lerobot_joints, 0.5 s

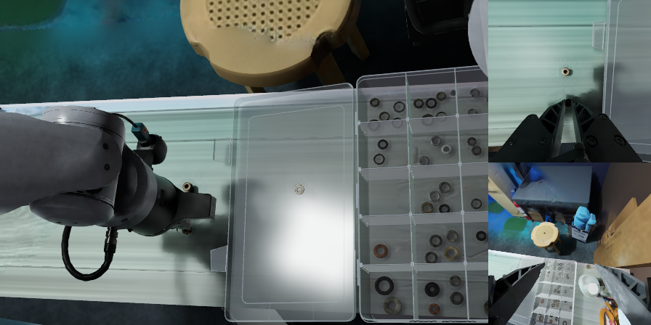R joints -36 -28 47 -122 145 48 -80, 454 -191 297, 54 11 -83, 15 -99 -4, 82. L joints 165 58 -120 -108 -161 13 35, 317 166 18, -1 -1 -100, 0 -100 1, 9. Camera 152 -187 866, 27 31 -91, 9 -95 -29
{"right_j1.pos": -35.8, "right_j2.pos": -27.6, "right_j3.pos": 46.9, "right_j4.pos": -121.6, "right_j5.pos": 145.2, "right_j6.pos": 48.4, "right_j7.pos": -80.1, "right_grip.pos": 99, "left_j1.pos": 164.7, "left_j2.pos": 57.7, "left_j3.pos": -119.7, "left_j4.pos": -107.8, "left_j5.pos": -161.0, "left_j6.pos": 12.7, "left_j7.pos": 34.8, "left_grip.pos": 11}

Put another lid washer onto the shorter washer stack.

{"right_j1.pos": -35.8, "right_j2.pos": -27.6, "right_j3.pos": 46.9, "right_j4.pos": -121.6, "right_j5.pos": 145.2, "right_j6.pos": 48.4, "right_j7.pos": -80.1, "right_grip.pos": 99, "left_j1.pos": 163.9, "left_j2.pos": 57.8, "left_j3.pos": -119.5, "left_j4.pos": -108.6, "left_j5.pos": -161.4, "left_j6.pos": 12.2, "left_j7.pos": 35.2, "left_grip.pos": 26}
